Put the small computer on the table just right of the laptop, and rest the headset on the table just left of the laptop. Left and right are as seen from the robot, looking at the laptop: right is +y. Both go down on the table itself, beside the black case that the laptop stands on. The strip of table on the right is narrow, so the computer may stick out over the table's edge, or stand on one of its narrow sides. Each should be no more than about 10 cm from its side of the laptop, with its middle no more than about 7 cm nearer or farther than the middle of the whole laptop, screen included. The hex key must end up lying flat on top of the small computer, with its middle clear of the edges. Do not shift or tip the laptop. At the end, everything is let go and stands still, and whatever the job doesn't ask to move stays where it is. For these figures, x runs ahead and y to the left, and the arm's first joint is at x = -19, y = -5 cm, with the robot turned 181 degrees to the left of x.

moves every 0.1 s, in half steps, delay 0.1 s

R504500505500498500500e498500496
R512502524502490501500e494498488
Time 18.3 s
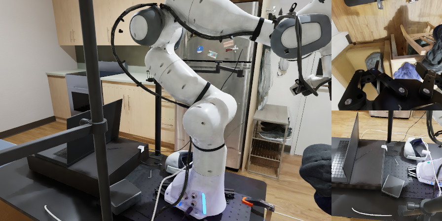C517 R607556352520596482563501578087e494485432

R525504550504478505500e487498473
R538506584505466506500e481496454
R545506619507452510500e477494436
R545506649509440514500e476492421
R540504677511430518500e478490408
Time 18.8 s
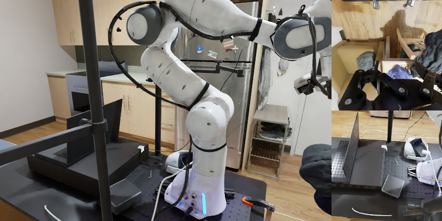C517 R612557364520597487548502587087e491485425

R528500696510422520500e488488395
R513496710512414521500e498486387
R493494717511410523500e509484383
R469494720508406526500e521484382
R445492715506404526500e535484384
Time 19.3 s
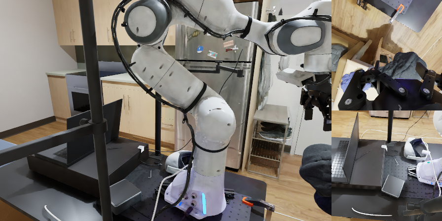C517 R616559402512599501500499600087e488484405

R424492704504404525500e545484390
R405490688504406525500e554484398
R392488666501410526500e560484410
R385486644500416524500e564484423
R386484620499422522500e563486437
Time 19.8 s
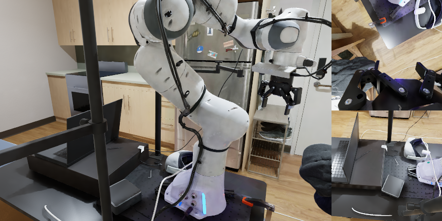C517 R600560439495600505444494583087e495482385

R392484597498430520500e561486450
R406484572497442518500e551488463
R425484552498454513500e543490475
R448486534499468512500e529492487
R470486518500480507500e517494497
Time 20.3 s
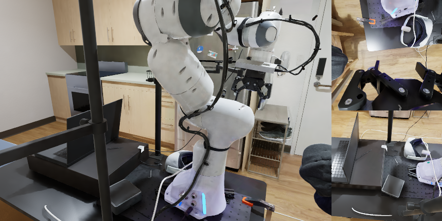C517 R581559456485599499417488554087e505481374

R485486507500490507500
R493486503499494504500
R495488504
R496488502
R496488502
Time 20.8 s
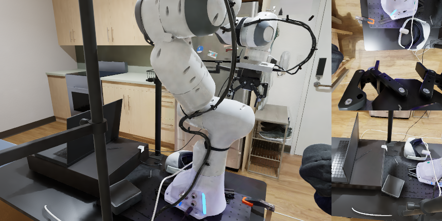C517 R580559457484599498415487551087e506480373

R496488502
R496488502
R496488502
R498488503
R498492503
R499496502
hold
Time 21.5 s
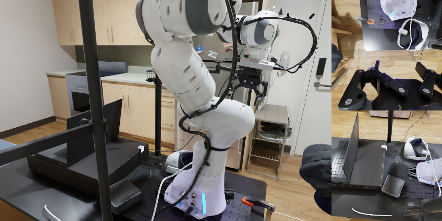C517 R579557457483598498415486550087e507480374

R494498505502496501500e501500498
R477492518504486501500e505504486
R449484537507470500500e512510469
R413472555511454498500e523516448
R379462565515436496500e536524427
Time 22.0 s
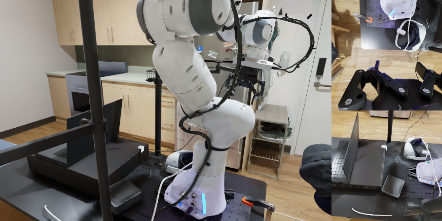C517 R574556462482598498409484539087e509481371

R347454564518422496500e550532410
R321448553522412496500e564538401
R304446535526404499500e581544398
R294446511526398502500e599548401
R293446486528398503500e612548411
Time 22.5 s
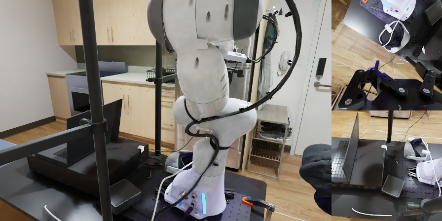C517 R545548473483598500402483489087e520484359

R301448462526400504500e621548425
R319452443525404506500e623548439
R343458430523412506500e617544454
R373466430520426507500e606538470
R404474438515442506500e586532481
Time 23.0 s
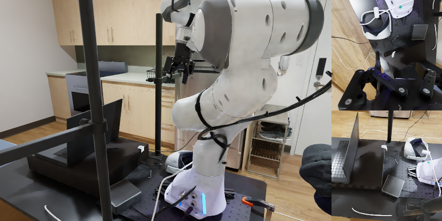C517 R505538464478598502432486428087e541491348

R440484454511460505500e558524488
R472492474506478505500e531516491
R493498490503490502500
hold
R503502500
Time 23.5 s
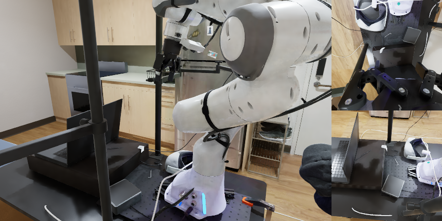C517 R497535459476597501446488417087e551494346

R503502500
R503502500
R503502500
R503502500
R503502500
R503502500
R503502500
R503502500
R504502501
R504504501
R504504501
R503504500
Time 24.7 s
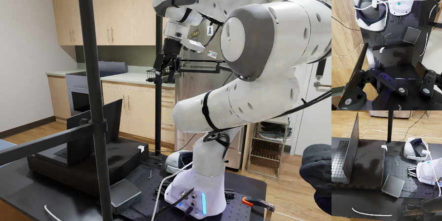C517 R497535458476597502446488417087e551494346

R503504500
R503504500
R502504501
R502504501
R502504501
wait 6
R499502504502498501500e502498501
R502508511503494500500e501494506
R504520522503488500500e501486513
R507534535504480498500e498476523
R512550548505472496500e497464535
R515566561505466494500e496454546
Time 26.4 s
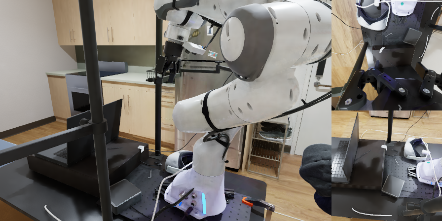C517 R498539461475597501453489412087e550493347

R521580567506458492500e495444558
R526594570505452489500e494438570
R528604570507446487500e494436577
R531612567507440487500e493436584
R530620561507436487500e493436589
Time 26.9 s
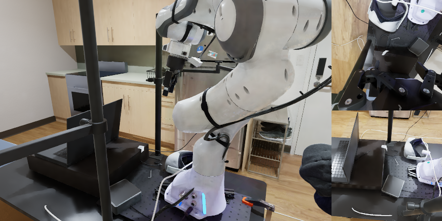C517 R502555471478597499481495402087e549485356

R531626552507432487500e492438593
R532628545507430487500e491442597
R531630535504428488500e492446600
R531628525504426488500e490450602
R530626517503426490500e490456602
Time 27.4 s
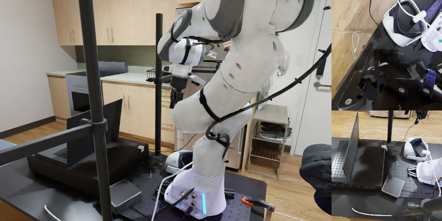C517 R510578478484599495522499403087e546476370

R527620510503428490500e490462599
R526612504501430491500e491468595
R524604498500434493500e490472589
R521592495502440494500e490478582
R517580493501446496500e492482573
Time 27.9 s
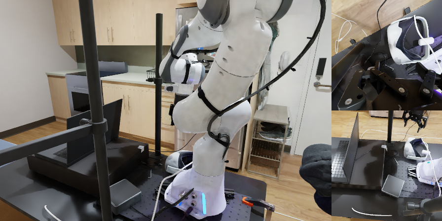C517 R515597478490599491556499417087e544471383

R513566492501454496500e494486562
R509550494501464496500e495490551
R504534498501474496500e497494538
R499520502501482496500e498496526
R496512505502488497500
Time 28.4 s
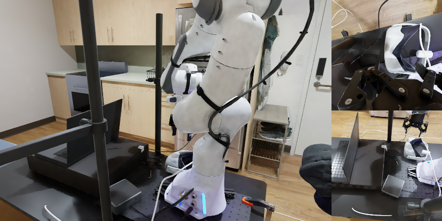C517 R519607476493599489574498432087e543469391

R495506506502492497500
R495504506502492497500
R495504504502494497500
R495504504502494497500
R495504504502494497500
R495504504502494497500
R495504504502494497500
R495504504502494497500
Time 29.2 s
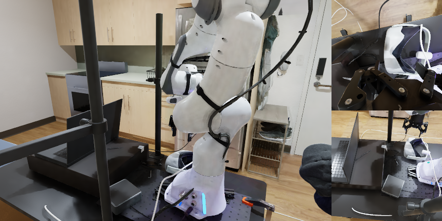C517 R519607476493599489575498434087e542469392

R495504504
R496504502
hold
hold
hold
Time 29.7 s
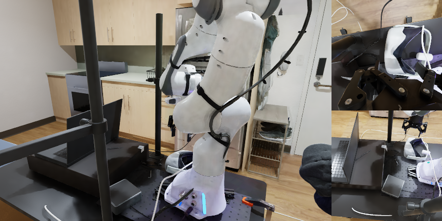C517 R518608476494599490577498436087e542469394

hold
R497526500
R494552498
R493574493
R493582490
R493562493
R494554495
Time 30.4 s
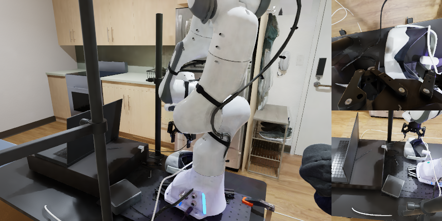C517 R518617475495599491577498436087e540468402

R492546497
R493544500
R494532498
R497530498
R496524499
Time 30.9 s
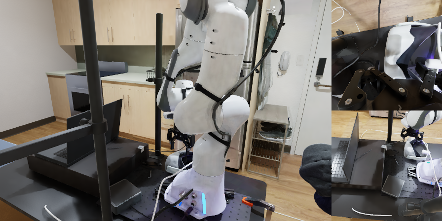C517 R517625474496599490576497435087e536468412

R496522502
R496522502
R496522502
R496522502
R496518502
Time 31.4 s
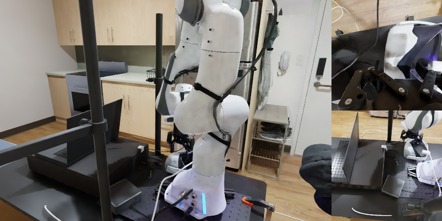C517 R517629474496599490576497435087e534469418

R498512503498500503460
R496506505498500503460
R497502508499500502460
R496500509500498503460
R495500506499498502460
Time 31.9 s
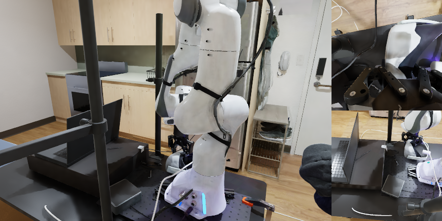C517 R517631473495599490576497435062e532469420

R495500506499498502460
R495500506499500502460
R495500506499500502460
R495500506
R495500506
R495500506
R495500506
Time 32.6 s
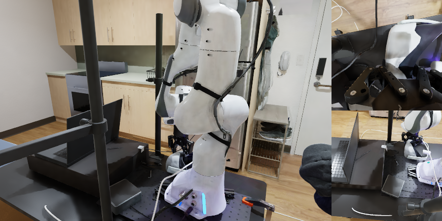C517 R517631474495599490576497435061e532469420

R496500505
R498500503
hold
hold
hold
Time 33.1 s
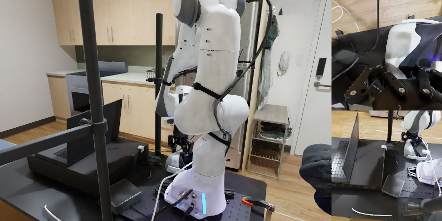C517 R516631474495599490576497435061e532469420

R492452501
R488404503
R465366494503506500490
R447340484507514500490
R437356467511518498490
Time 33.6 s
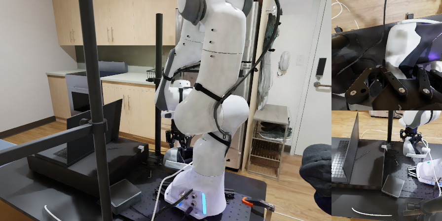C517 R511619475494599487576496435060e537469410

R435384453511520495490
R440414447512522494490
R459446451510518493490
R456456451509520494490
R452456450509522494490
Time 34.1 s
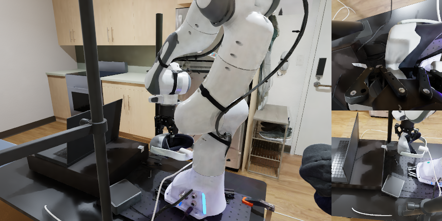C517 R499604470495599491570497429060e544470388

R443450449509524494490
R455456457508520496490
R452452460508520496490
R448448462508522496490e512526429
R442444461508524496490e503526431
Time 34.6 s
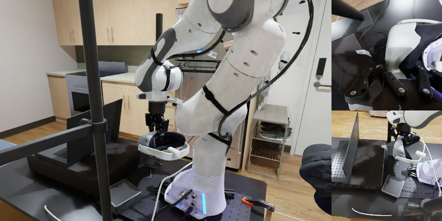C517 R488598462497600494564497423060e547472380

R451450469509520494490
R463454476509520494490
R471460482508518496490
R475464484506518495490
R476468485505516496490e492518460
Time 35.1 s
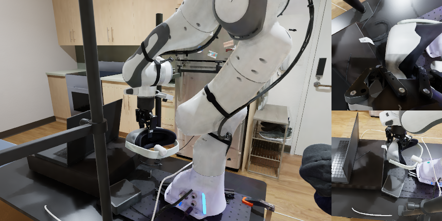C517 R478591456498600497557498418060e547475373

R479470488505516496490e489518460
R486474492505514496490
R494476498506514495490
R497478500506514495490
R497478500506514495490
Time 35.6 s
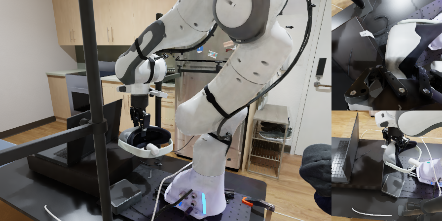C517 R472588452499600497554498416060e546476371

R497478500507512497490
R500480503507512497490e491518464
R505482504505510496490e491516464
R511484505505510496490
R513486509505510496490
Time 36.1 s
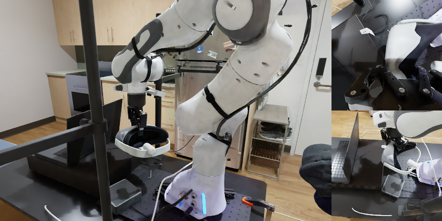C517 R470587451499600498553498415060e545476369

R513488509505508496490
R513488509505508496490
R513488509505508496490
R513488509505508496490
R513488509507508497490
R511488508505508496490e498510479
R506490505505508494490e495506486
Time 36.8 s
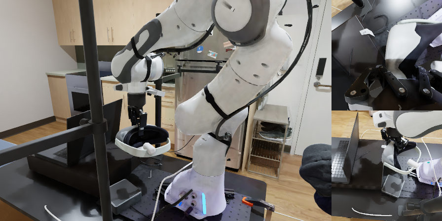C517 R470586451499600498552499414060e544476369

R500494500504510491490e490500497
R492498497503510485490e481494509
R487502493502510480490e472486524
R480506490503510475490e462478542
R471510489503512472490e453472558
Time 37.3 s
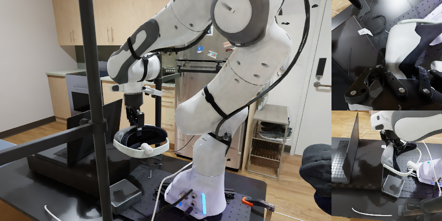C517 R468586448506600499549496413060e542476370

R463512483502512470490e447470570
R453514476503512468490e438468581
R442516471505512466490e433470592
R434516465507512466490e429472602
R426516459510512470490e424476608
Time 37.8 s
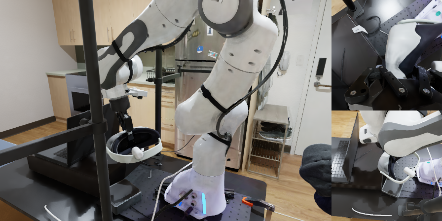C517 R460589442523597500543490410060e534472381

R417514455512512474490e422482614
R410512447512512477490e421490618
R403510440514512481490e418496623
R396506432516512485490e418504626
R391502429516514492490e418512626
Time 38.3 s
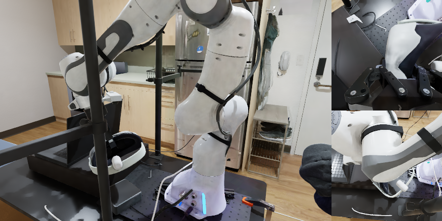C517 R445591430536593506537492408060e522470397

R386496425515516496490e417522625
R386490425514518501490e418530623
R384480425513520507490e422536624
R380472430511524513490e426544622
R382466434508528516490e430550617
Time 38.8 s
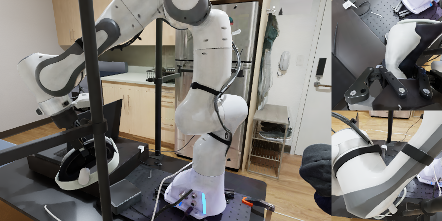C517 R425589414535593512529501404060e510473415

R386460439506532519490e433554612
R390454445503534520490e436558605
R396452452500536520490e442562597
R402450461498536520490e445562589
R409450469498538520490e451562581
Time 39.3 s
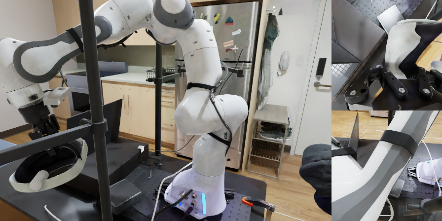C517 R406580403525597509511506401060e501481430

R419452476497536518490e457560570
R429456483495536516490e461556561
R438462487495532514490e466550550
R449468492496528512490e472544542
R459476495499522509490e478536531
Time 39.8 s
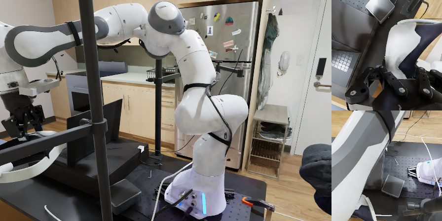C517 R395572400517599502492503400060e495488440

R471484496500516507490e482526521
R482492497502512504490e487516511
R488496499503508502490
R493498500504504501490
R493498500506502502490
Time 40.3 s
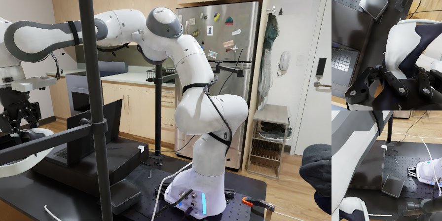C517 R391570400515599498484500401060e493492444

R494498498506502502490
R492498497506502502490
R492498497506502502490
R492498497508502503490
R492498497508502503490
R492498497508502503490
R494498498506502502490
R494498498506502502490
R494498498506502502490
R494498498
